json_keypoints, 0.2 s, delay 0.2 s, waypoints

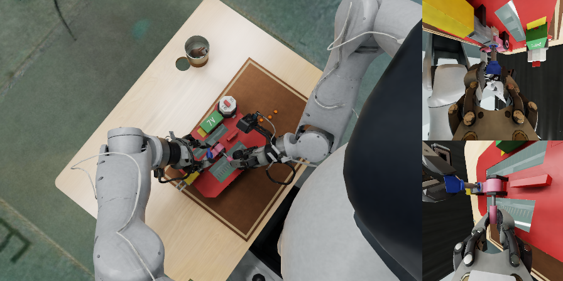R 240 -28 88, 56 60 -57, -8 -64 -76, 15. L 311 6 154, -54 -49 -68, 69 -72 -2, 30. Camera 224 105 1109, 10 -14 -98, -80 -60 0
{"right": {"points": [172.9, -100.0, 155.5, 241.7, -16.3, 101.0, 238.9, -38.9, 74.2]}, "left": {"points": [375.8, 64.9, 236.0, 328.2, -12.3, 153.7, 293.9, 23.7, 154.7]}}

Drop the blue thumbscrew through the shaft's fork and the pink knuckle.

{"right": {"points": [173.0, -99.9, 155.6, 241.2, -21.1, 95.3, 239.7, -34.0, 80.1]}, "left": {"points": [375.8, 65.2, 227.8, 317.9, -1.5, 146.0, 304.1, 12.9, 146.4]}}
